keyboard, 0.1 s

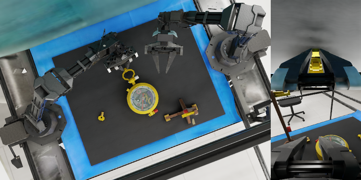R 107 1128 172, -4 20 -98, -100 5 5, 21. L -55 1304 206, 18 92 -35, 86 2 50, 13. Camera 1361, 0 100 8, 100 0 0

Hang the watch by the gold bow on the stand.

R> d11 r8 w4 q3 x1 L> d3 r13 i4 j2 x13
